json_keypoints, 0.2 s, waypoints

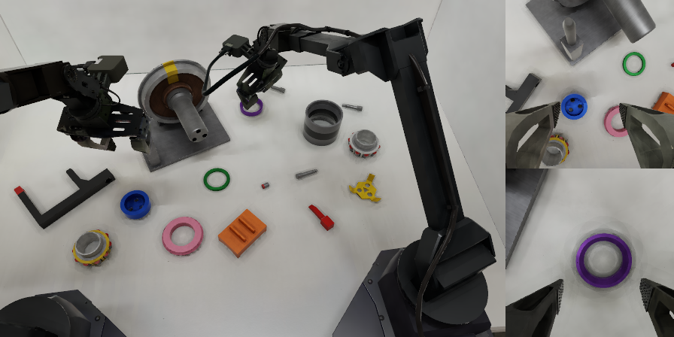R 545 -103 54, 17 18 -97, 71 -71 -1, 68. L 325 170 179, 18 -17 -97, -32 -94 11, 68. Camera -119 -3 715, 56 -8 -83, -15 -99 -1
{"right": {"points": [524.8, -124.6, 170.2, 513.8, -72.4, 54.2, 575.7, -134.4, 53.5]}, "left": {"points": [303.8, 190.1, 295.5, 311.4, 128.3, 183.9, 339.3, 210.8, 174.5]}}

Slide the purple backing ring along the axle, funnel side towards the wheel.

{"right": {"points": [531.3, -119.9, 160.1, 519.8, -68.2, 43.8, 583.4, -128.4, 43.8]}, "left": {"points": [304.1, 190.0, 295.9, 312.0, 128.1, 184.4, 339.9, 210.7, 175.1]}}
